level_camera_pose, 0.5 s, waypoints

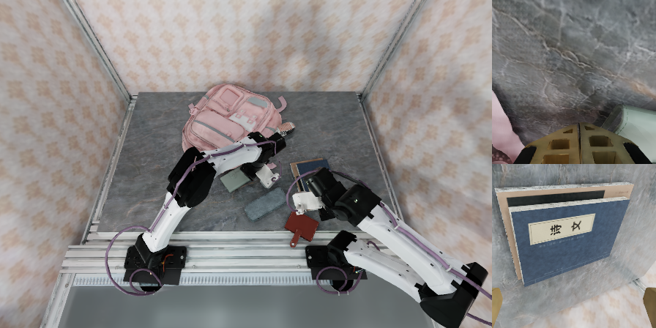R 250 716 301, 12 83 55, -27 -51 82, 97. L 19 836 438, -14 97 20, -65 7 -76, 0. Camera 849, 0 87 49, 100 0 0
R562679325512583555473449582097 L505709359486597520435507424000

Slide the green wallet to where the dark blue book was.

R561676325505587549470454584097 L500709356481597513436498424000
